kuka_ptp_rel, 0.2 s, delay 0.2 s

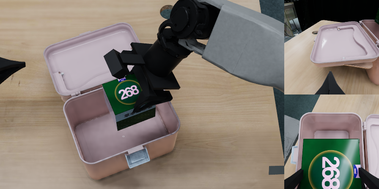R joints -71 -35 85 90 -26 -24 65, 551 44 200, -22 53 -82, 93 37 -1, 66. L joints 19 23 5 -68 8 1 81, 660 289 130, 36 -91 -21, -93 -37 0, 0. Camera 156 27 959, 46 -1 -89, -1 -100 0

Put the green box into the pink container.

R: PTP_REL {A1 1.70, A2 1.52, A3 0.94, A4 -1.82, A5 0.68, A6 1.02, A7 -1.45}
R: GRIP(60.9)
